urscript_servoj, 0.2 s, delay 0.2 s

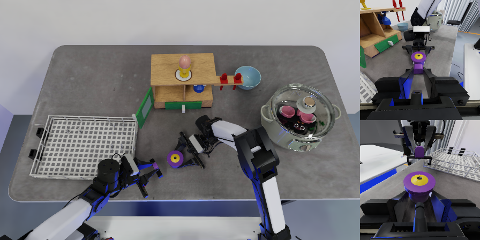R joints 27 133 85 -47 -70 -100, 279 16 19, -47 81 -34, 86 50 0, 50. L joints -28 63 15 19 27 17, 233 93 90, 46 -76 -46, -86 -51 -1, 24. Camera -4 8 915, 46 -1 -89, 0 -100 1
servoj([0.4711, 2.3299, 1.4759, -0.8265, -1.2178, -1.7393]) # right
rq_move(112) # right
servoj([-0.4841, 1.0989, 0.2618, 0.3275, 0.4791, 0.2996]) # left
rq_move(187) # left

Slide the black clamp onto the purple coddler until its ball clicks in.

rq_move(233) # right
servoj([-0.5331, 1.2066, 0.2813, 0.4327, 0.4348, 0.2737]) # left
rq_move(255) # left
